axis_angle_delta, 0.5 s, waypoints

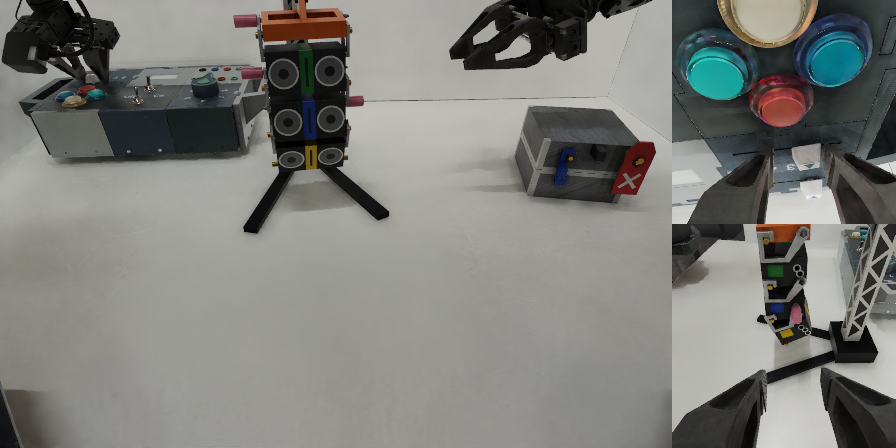R 393 -148 179, -16 92 -36, 99 17 0, 35. L 601 430 99, 39 2 -92, 10 99 6, 31. Camera -108 0 315, 79 2 -61, 1 -100 -2

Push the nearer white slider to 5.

right position: 0.0 0.0 0.0; rotation: -0.04 -0.52 -0.85 0.1; gripper: 3.6
left position: 0.2 -4.6 0.3; rotation: -0.38 0.04 -0.92 1.3; gripper: 3.2
